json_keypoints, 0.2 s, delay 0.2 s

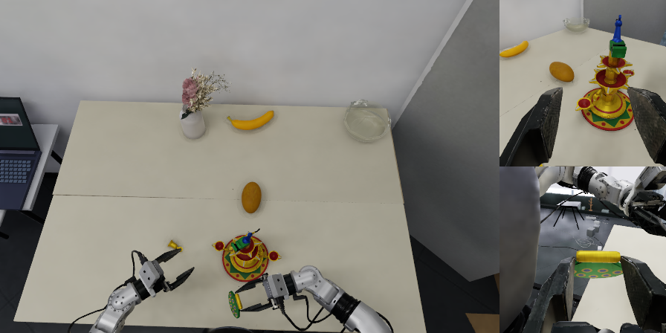R 169 -6 213, -32 94 -8, 94 33 5, 35. L 262 148 200, 63 -76 -17, -77 -64 0, 54. Camera 72 -42 1107, 46 3 -89, 3 -100 -2
{"right": {"points": [208.1, -119.3, 222.3, 143.0, -15.3, 211.7, 195.3, 3.0, 214.6]}, "left": {"points": [186.3, 239.2, 220.8, 233.4, 124.6, 200.1, 290.1, 171.5, 200.4]}}

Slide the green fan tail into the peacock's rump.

{"right": {"points": [211.6, -126.1, 237.1, 180.9, -13.9, 268.1, 200.5, -10.1, 267.3]}, "left": {"points": [186.2, 239.1, 220.7, 232.9, 124.3, 200.0, 290.4, 171.8, 200.3]}}
